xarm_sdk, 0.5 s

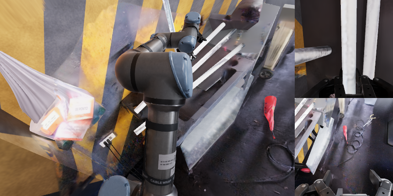R 376 -311 396, 46 -2 -89, 1 -100 3, 88. L 807 337 69, 9 21 -97, -25 -94 -22, 31. Camera 72 8 736, 44 48 -76, 49 -84 -24
right.set_servo_cartesian([376.3, -311.2, 396.0, 178.3, -27.6, 1.5])
right.set_gripper_position(850)
left.set_servo_cartesian([806.8, 336.9, 68.6, -167.0, -1.6, -15.2])
left.set_gripper_position(305)

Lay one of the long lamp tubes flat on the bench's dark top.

left.set_servo_cartesian([804.8, 337.4, 59.8, -167.8, -0.7, -15.2])
left.set_gripper_position(5)
